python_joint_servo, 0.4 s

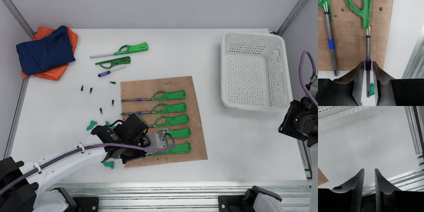R joints -22 65 62 -58 1 0, 226 -400 184, 45 -20 -87, -40 -92 1, 20. L joints -48 87 49 -34 13 32, 173 88 43, 1 -38 -92, -99 -14 4, 10. Camera 10 10 870, 39 -2 -92, -1 -100 1
right.servo_j([-0.389, 1.129, 1.079, -1.004, 0.012, 0.004])
right.gripper.move(0.020)
left.servo_j([-0.843, 1.515, 0.858, -0.601, 0.231, 0.550])
left.gripper.move(0.010)

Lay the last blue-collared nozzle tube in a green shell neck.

right.gripper.move(0.018)
left.servo_j([-0.832, 1.500, 0.819, -0.480, 0.295, 0.612])
left.gripper.move(0.000)
